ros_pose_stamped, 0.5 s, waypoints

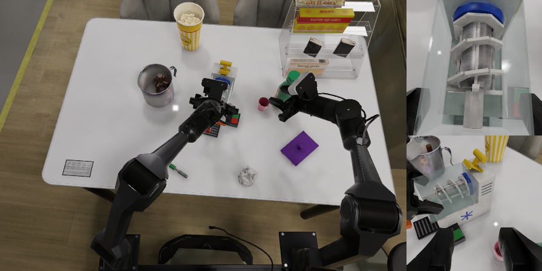R 461 -176 241, 55 65 -53, 76 -65 0, 38. L 486 13 128, 62 -13 -78, -21 -98 0, 78. Camera 13 40 978, 38 1 -92, 6 -100 1
right_pose: {position: {x: 0.4615, y: -0.1756, z: 0.2413}, orientation: {x: -0.794, y: -0.368, z: -0.440, w: 0.203}}
right_gripper: {position: 0.0382}
left_pose: {position: {x: 0.4861, y: 0.0130, z: 0.1276}, orientation: {x: 0.937, y: -0.100, z: 0.332, w: 0.035}}
left_gripper: {position: 0.0778}

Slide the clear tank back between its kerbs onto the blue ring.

right_pose: {position: {x: 0.4613, y: -0.1755, z: 0.2415}, orientation: {x: -0.793, y: -0.368, z: -0.441, w: 0.203}}
right_gripper: {position: 0.0385}
left_pose: {position: {x: 0.4872, y: 0.0125, z: 0.1293}, orientation: {x: 0.937, y: -0.095, z: 0.334, w: 0.034}}
left_gripper: {position: 0.0896}
